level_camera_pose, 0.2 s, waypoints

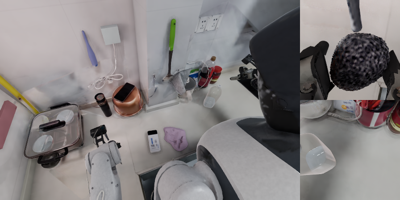R 577 583 671, -55 58 60, 74 1 67, 121. L -207 674 208, -21 89 42, 89 0 45, 57. Camera 1071, 0 79 61, 100 1 0
R644646418445558560574501567121 L448668302479589542589500545057

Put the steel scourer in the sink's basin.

L447671293477589539586499552052
